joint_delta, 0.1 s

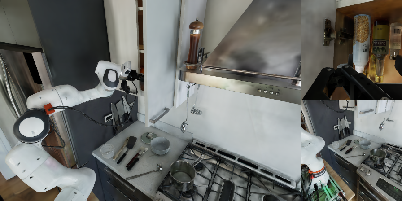R joints -57 -37 58 -108 -12 148 45, 637 140 681, 84 -41 -35, 42 91 -3, 70. Camera -64 -490 988, 67 60 -44, 66 -75 0

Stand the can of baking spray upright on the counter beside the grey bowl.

R343514614630479439549501
